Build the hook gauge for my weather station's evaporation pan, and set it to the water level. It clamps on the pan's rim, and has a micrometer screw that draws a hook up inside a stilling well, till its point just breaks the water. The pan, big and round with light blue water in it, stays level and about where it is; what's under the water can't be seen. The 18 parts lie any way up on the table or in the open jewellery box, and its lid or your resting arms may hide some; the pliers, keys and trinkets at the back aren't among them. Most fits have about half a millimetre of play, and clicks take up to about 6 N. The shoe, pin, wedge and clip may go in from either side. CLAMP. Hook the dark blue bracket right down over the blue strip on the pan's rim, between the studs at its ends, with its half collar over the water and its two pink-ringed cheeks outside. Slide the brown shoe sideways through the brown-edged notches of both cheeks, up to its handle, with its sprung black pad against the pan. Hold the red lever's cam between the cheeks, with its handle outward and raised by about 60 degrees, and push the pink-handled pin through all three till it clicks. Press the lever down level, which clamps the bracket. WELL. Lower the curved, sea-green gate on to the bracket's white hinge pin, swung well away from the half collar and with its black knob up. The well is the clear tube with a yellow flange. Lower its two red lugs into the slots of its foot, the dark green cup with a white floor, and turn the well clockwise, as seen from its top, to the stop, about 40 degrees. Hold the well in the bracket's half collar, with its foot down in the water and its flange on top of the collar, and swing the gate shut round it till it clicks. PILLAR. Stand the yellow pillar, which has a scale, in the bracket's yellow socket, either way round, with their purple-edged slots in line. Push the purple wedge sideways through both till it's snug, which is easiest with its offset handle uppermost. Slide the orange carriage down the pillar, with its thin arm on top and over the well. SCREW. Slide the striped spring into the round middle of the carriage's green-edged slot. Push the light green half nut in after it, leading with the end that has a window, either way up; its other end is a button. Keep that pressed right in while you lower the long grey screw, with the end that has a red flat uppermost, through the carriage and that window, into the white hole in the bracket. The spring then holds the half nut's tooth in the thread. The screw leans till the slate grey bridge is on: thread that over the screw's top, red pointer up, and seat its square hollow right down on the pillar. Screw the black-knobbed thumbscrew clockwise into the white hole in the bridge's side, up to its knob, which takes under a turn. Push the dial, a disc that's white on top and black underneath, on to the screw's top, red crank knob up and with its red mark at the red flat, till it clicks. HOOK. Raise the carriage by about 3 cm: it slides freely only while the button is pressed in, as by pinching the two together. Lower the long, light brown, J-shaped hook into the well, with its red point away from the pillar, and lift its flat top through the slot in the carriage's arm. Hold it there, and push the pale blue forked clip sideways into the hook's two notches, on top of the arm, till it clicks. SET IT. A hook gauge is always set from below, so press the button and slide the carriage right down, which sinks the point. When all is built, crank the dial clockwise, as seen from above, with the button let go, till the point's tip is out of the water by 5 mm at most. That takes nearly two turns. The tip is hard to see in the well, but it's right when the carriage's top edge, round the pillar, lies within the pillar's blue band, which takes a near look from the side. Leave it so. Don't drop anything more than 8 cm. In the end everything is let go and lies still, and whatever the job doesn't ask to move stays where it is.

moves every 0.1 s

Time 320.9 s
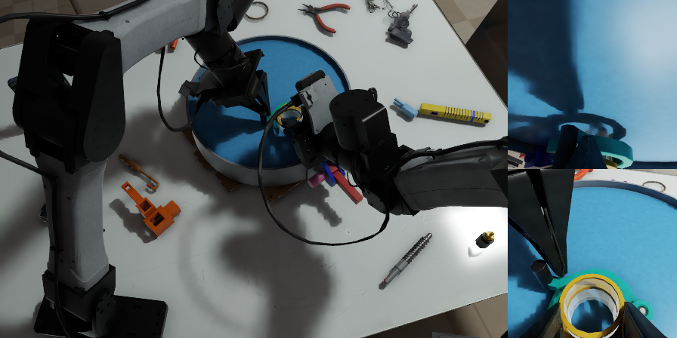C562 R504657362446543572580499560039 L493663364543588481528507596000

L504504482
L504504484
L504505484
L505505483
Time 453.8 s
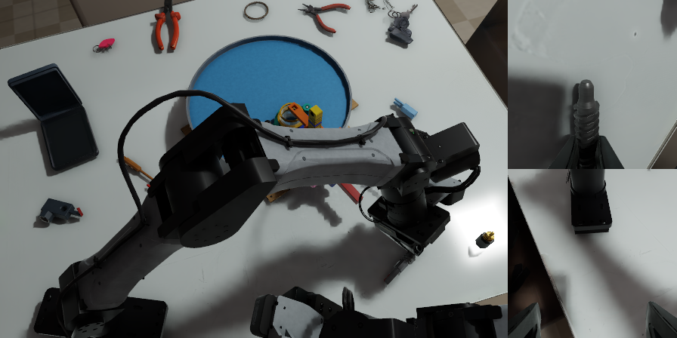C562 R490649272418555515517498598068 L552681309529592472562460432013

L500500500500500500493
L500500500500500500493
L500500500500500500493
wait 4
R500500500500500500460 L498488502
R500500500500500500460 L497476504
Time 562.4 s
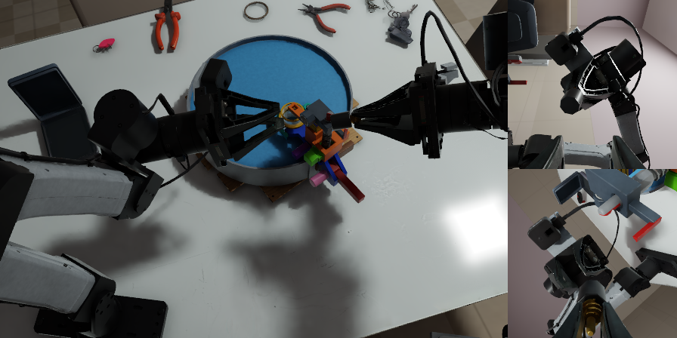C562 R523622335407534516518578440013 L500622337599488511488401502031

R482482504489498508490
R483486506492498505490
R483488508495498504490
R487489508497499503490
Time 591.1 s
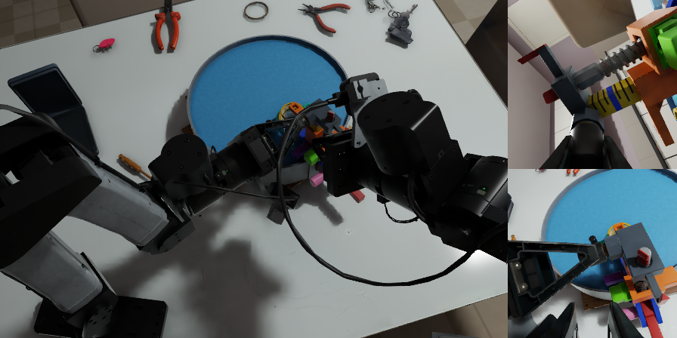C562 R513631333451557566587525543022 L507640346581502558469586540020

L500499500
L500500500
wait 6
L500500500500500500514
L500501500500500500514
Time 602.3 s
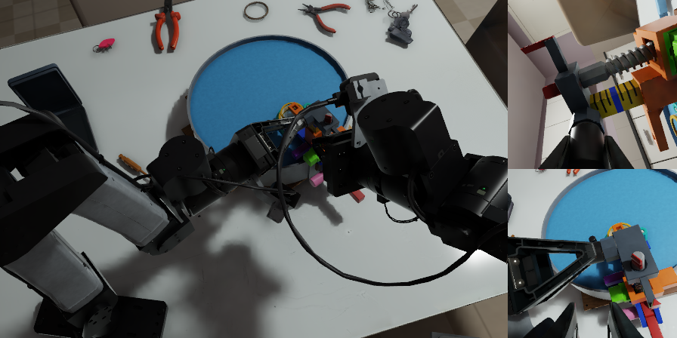C562 R513631333451557566587525543022 L507640346581500558476592532021

L501502500
L501502500
L501502500
L501502501
L501502501
L501502500
L501502500
L501502500
L501502500500500501514
L501502500500500501510
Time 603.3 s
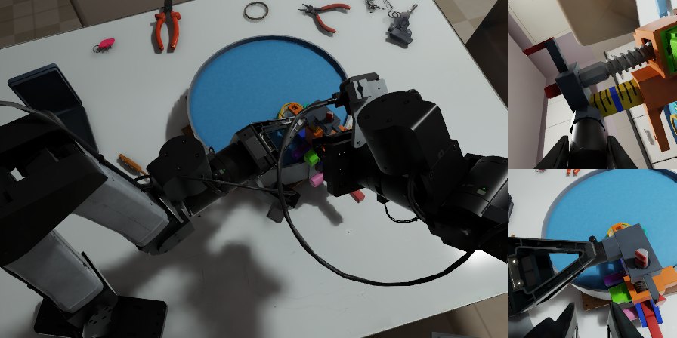C562 R513631333451557566587525543022 L507640346581500558476591533024

L501501501500500500506
hold
hold
hold
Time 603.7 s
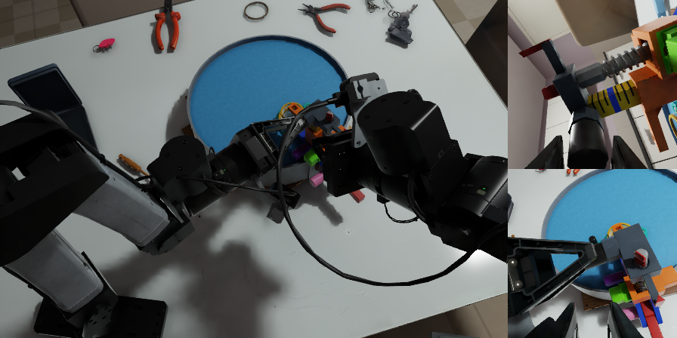C562 R513631333451557566587525543022 L507640346581501558475591533031

hold
hold
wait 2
L500499500495500496500
L500498500490500493500
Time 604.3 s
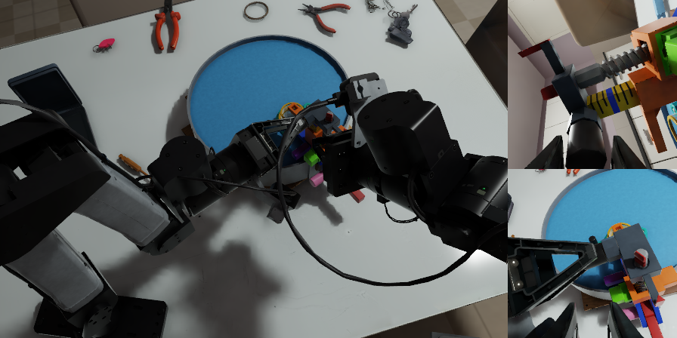C562 R513631333451557566587525543022 L507641346581501558476592532031

L500498500474501481500
L500498500460501471500
L500498500450501464500
L500498500445501460500
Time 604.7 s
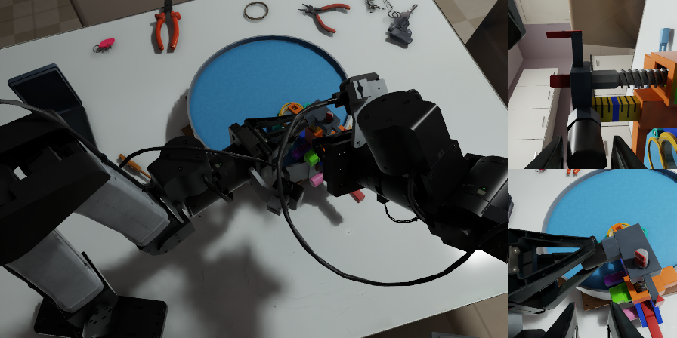C562 R513631333451557566587525543022 L507640346581501558501600497031

L501498500442501458500
L501498499441501457500
L501498500457501469500
L500498500474500481500
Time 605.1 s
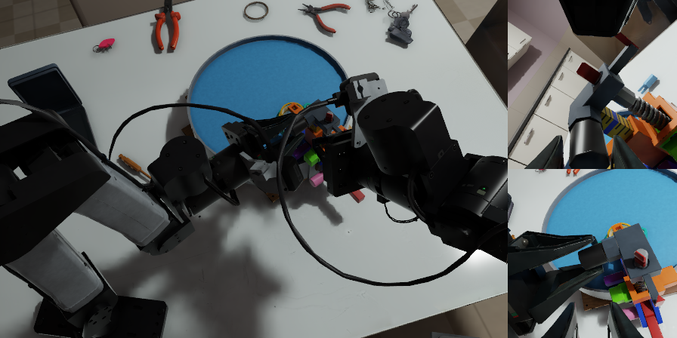C562 R513631333451557566587525543022 L506640346581501559535580451031

L500498500487500490500
L500498500493500495500
L500498500497500497500
L500498500
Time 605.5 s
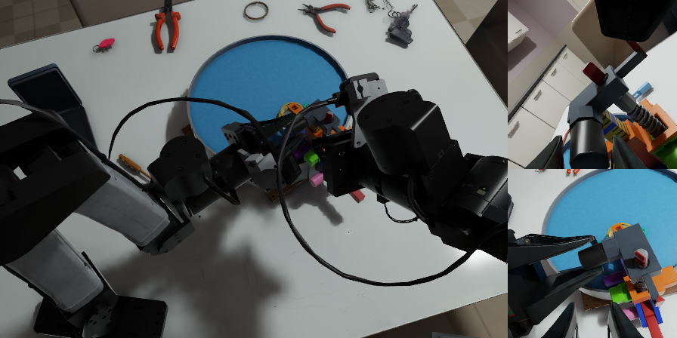C562 R513631333451557566587525543022 L506640346581501559540573445031

L500498500
L500498500
L500498500
L500498500
L500498500
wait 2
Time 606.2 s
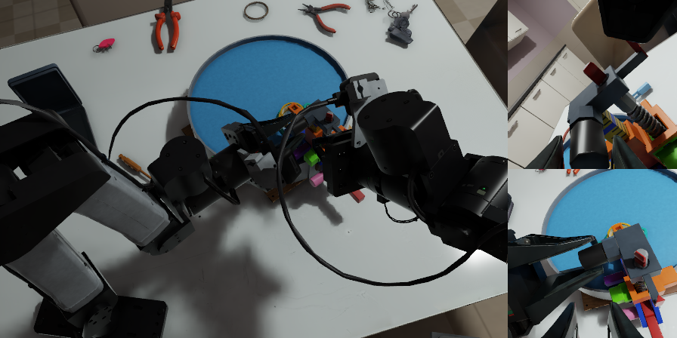C562 R513631333451557566587525543022 L506640347581501559540573444031

L500498500500500500469
L500498500500500500469
L500498500500500500481
L500498500500500500481
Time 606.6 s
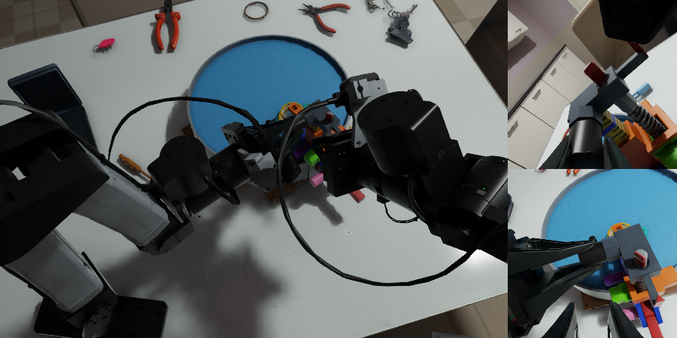C562 R513631333451557566587525543022 L506640346581501559540573444020

L500498500501500500481
hold
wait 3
L500499500507500505490
L501499500513500509490
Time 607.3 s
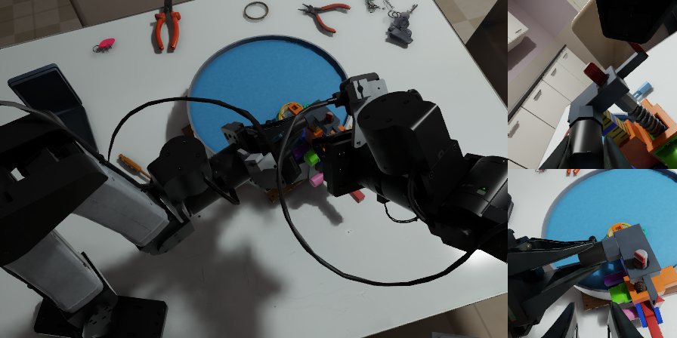C562 R513631333451557566587525543022 L506640346581501559538575446020

L501499501519500513490
L500499501521500515490
L501499501523500516490
L501499500523500516490
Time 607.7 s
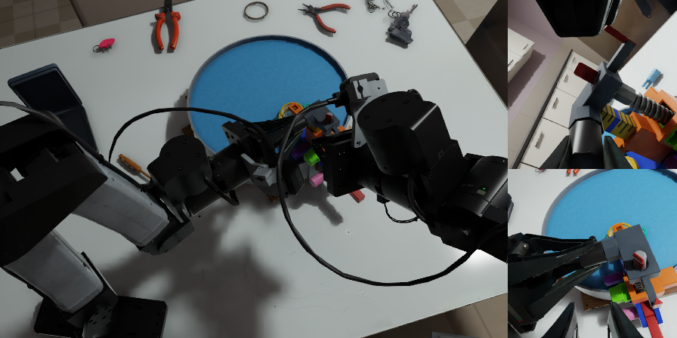C562 R513631333451557566587525543022 L506640346581501559529587459020

L501499500524500517490
L501499500524500517490
L501500500525500518490
L501500500526500518490
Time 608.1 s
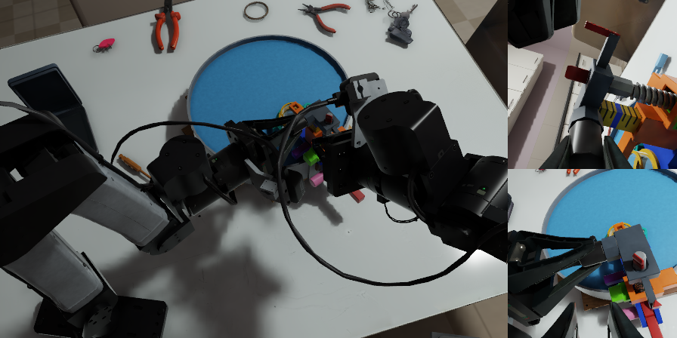C562 R513631333451557566587525543022 L506640346581501559515596478020

L501500500528500520490
L501501500530500521490
L501501500532500523490
L501501500533500524490
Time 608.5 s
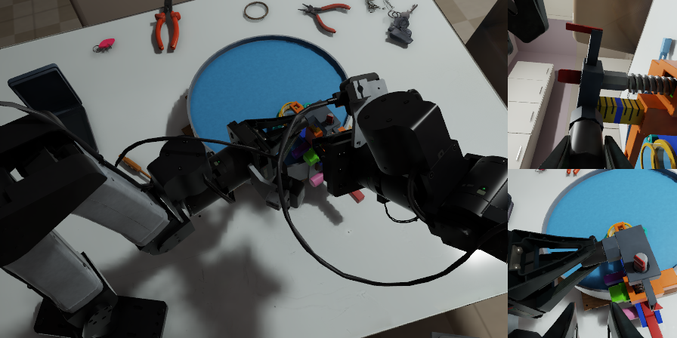C562 R513631333451557566587525543022 L507640346581500558502600497021

L501501500533500524490
L501501500533500524490
L501501500526500519490
L502502499518501514490
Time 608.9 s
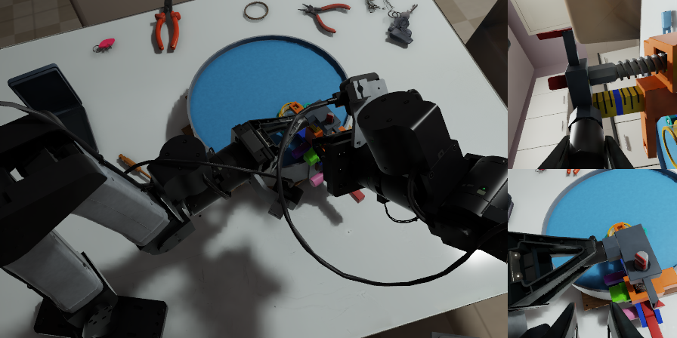C562 R513631333451557566587525543022 L507640346581500559486597518021

L502502499511501509490
L502502499507501506490
L502502499505501505490
L501502500504501504490
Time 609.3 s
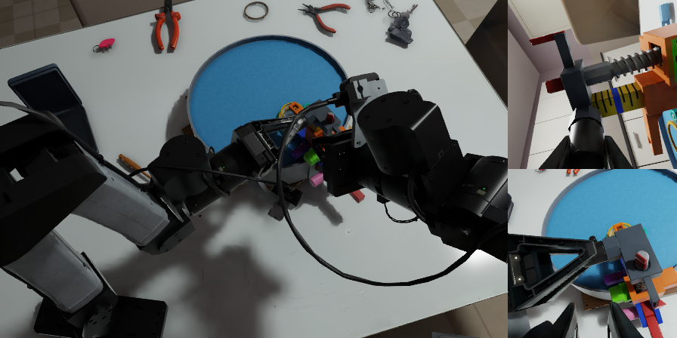C562 R513631333451557566587525543022 L507640346581500559481595525021

L501501500503501503490
L501502499
L501502499
L501502499
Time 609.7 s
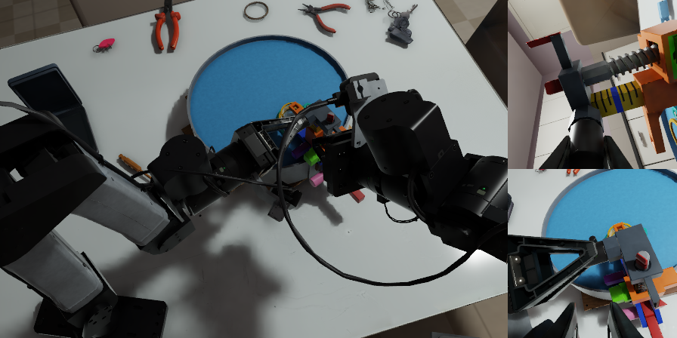C562 R513631333451557566587525543022 L507640346581500558479593529020

hold
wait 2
L501501499499500500514
L501501499499500500514
L501501500499500499512
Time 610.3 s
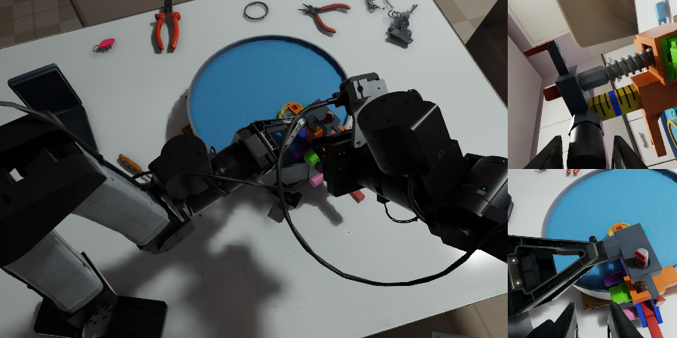C562 R513631333451557566587525543022 L507640346582501558478593530032

hold
hold
hold
L499501502
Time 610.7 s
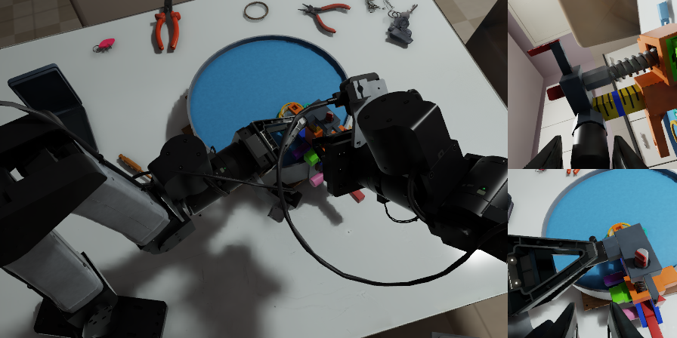C562 R513631333451557566587525543022 L507640346582501557479593530033

L499501502
L499501502
hold
hold
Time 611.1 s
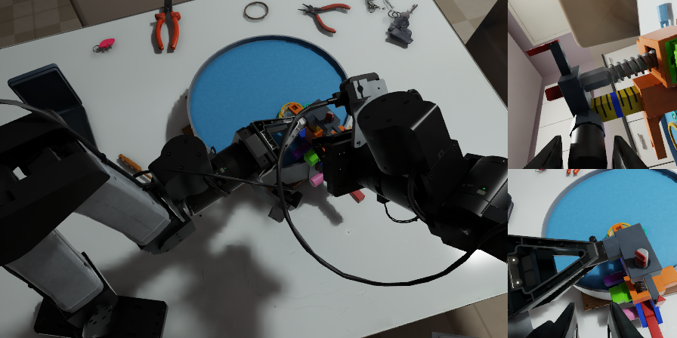C562 R513631333451557566587525543022 L507640346582501557479594528033

hold
hold
R500499504496501505500 L486500493500499500540
R500498507491502510500 L473500486500499500540
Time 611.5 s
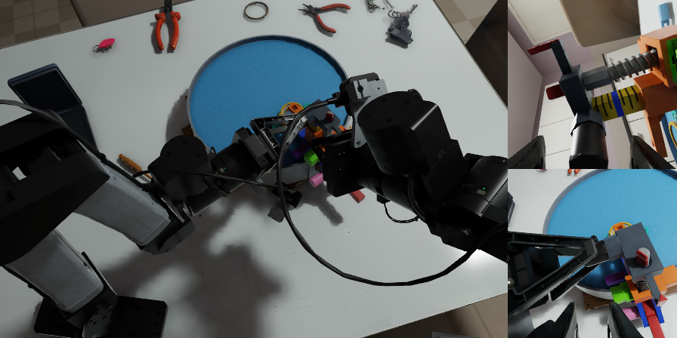C562 R513631333450558565587527542022 L506640345582500558480594528063

R499497507491501510500 L471501483500499501523
R498495507490501511500 L469493497501497499506
R497495505490501512500 L469488510502496498500
R498494506489501513500 L466486515501496498500
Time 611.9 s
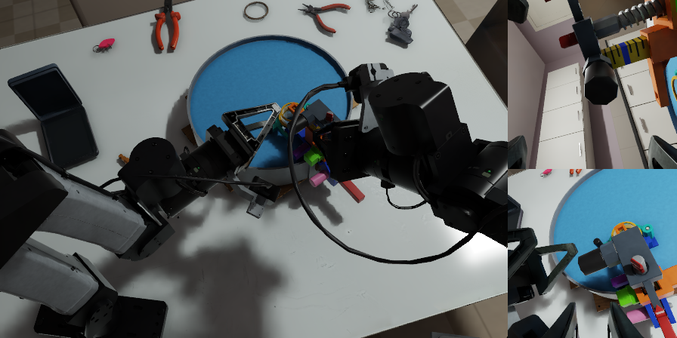C562 R513630336447558562585538537022 L498636347578496563480594530077

R498496504491500510500 L477493506
R498495504491500510500 L479493506500500499500
R498494504490500511500 L477494510499498499500
R499493506489501512500 L471490517499496499500
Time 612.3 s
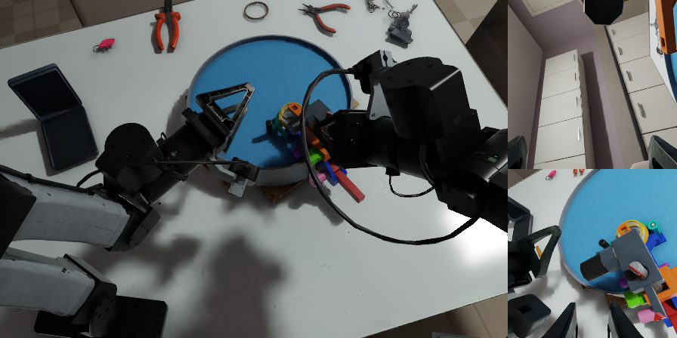C562 R514630337442558558581549532022 L489632353573495568480594529077

R498494504491500510500 L480489510
R498494503491500510500 L481486512500498498500
R499494504490500511500 L479484516499497497500
R500493506489501513500 L473482522499495496500
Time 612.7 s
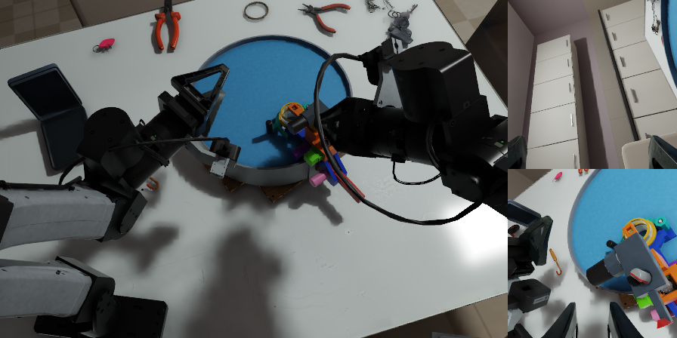C562 R514628339437556553575561525022 L478629361566496575479595524077

R499494504491500510500 L481484515500498497500
R499493503491500510500 L480486514498497497500
R500491504490500511500 L476487516496496497500
R502490506489501512500 L470483521496494496500
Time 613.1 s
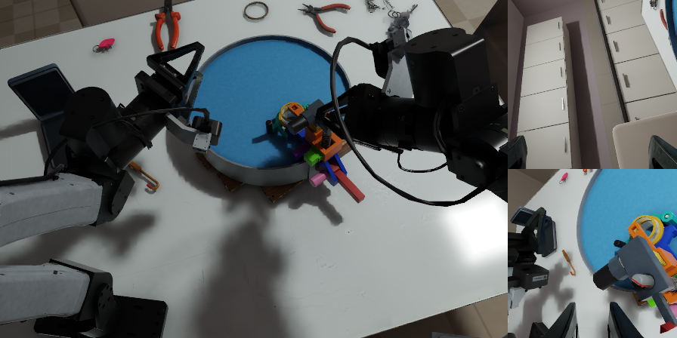C562 R515626341432554550569570517022 L469626369560498580480596517077

R500493504491500510500 L479484514498497496500
R500492503490499510500 L479486513497496496500
R501491504490499511500 L475488515495495496500
R503489506489500513500 L468485520495493495500
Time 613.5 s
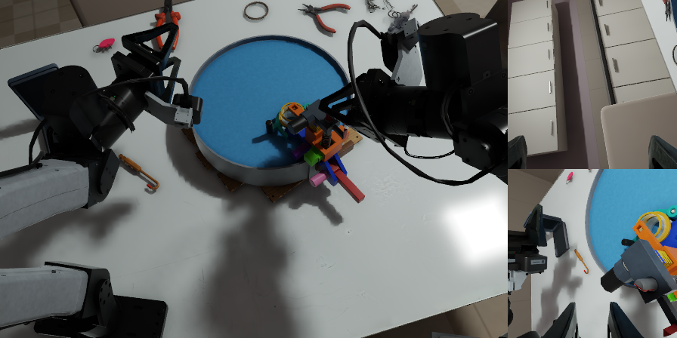C562 R515625343428552546563577510022 L462625375553501585482598510077

R501491503491500510500 L478485513498495496500
R501490503491499511500 L477488512496495495500
R502489504490499512500 L473492514493494495500
R504488505488500513500 L465489519493492494500
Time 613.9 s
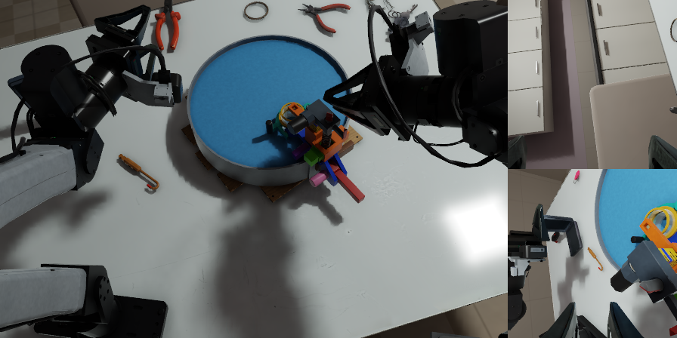C562 R517622344423548542553584501022 L450622382543505590487599501077

R502490503491499510500 L477489512496495495500
R502489502491498510500 L477493511495495494500
R504488503489498512500 L472498513492493493500
R506488505488499513500 L467496516491491493500
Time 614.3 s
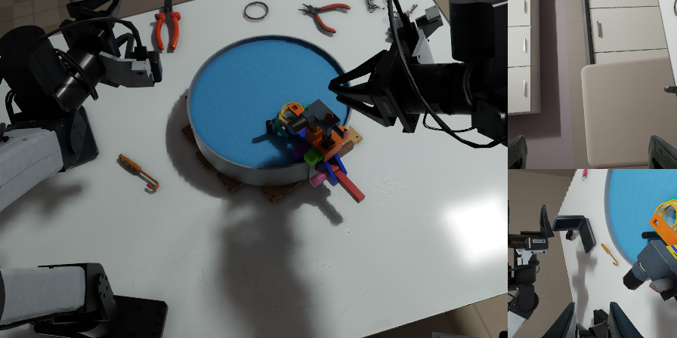C562 R518619346419544538545589492022 L440620387534509594493599493077

R507486504487499514500 L464495516491491492500
R507485503487498514500 L462496515491489492500
R506484503488498514500 L465498513492490492500
R507484503487497514500 L464499512492489491500
